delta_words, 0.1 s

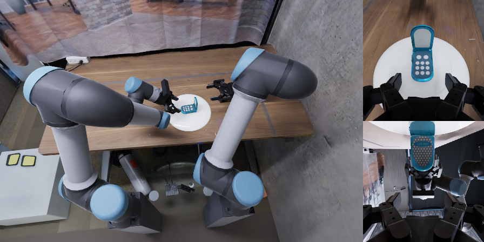R 138 806 660, -98 -2 -19, 19 0 -98, 72. L -34 866 626, 68 72 13, 19 0 -98, 72. Camera 957, -1 86 52, 100 2 0

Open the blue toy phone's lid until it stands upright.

R right 0 tipaway 0 close 1 L left 4 up 7 tipaway 0 open 1
